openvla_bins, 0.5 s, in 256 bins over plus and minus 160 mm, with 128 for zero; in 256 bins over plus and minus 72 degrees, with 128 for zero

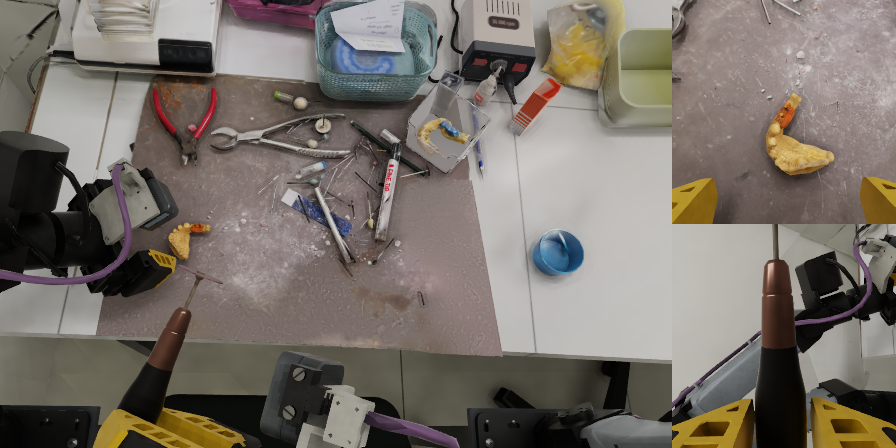R -108 114 298, -72 -55 42, 33 26 91, 24. L -220 13 644, 50 -2 87, 49 83 -27, 68. Camera 681, 9 -36 -93

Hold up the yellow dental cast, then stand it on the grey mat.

128 128 128 128 129 127 0 128 128 128 128 128 128 186
